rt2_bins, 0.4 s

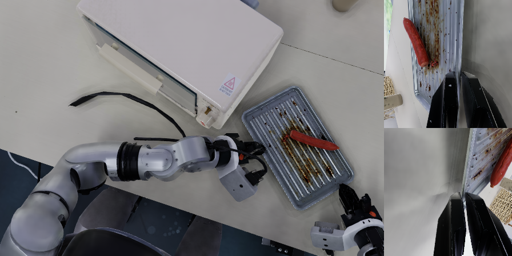R 262 -303 26, 68 39 -62, 42 49 77, 5. L 278 -131 28, 39 -68 -62, -49 42 -76, 7. Camera 127 -47 822, 18 7 -98, 35 -94 0

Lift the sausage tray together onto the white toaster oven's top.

0 136 121 189 128 127 128 255 135 121 189 128 127 130 255
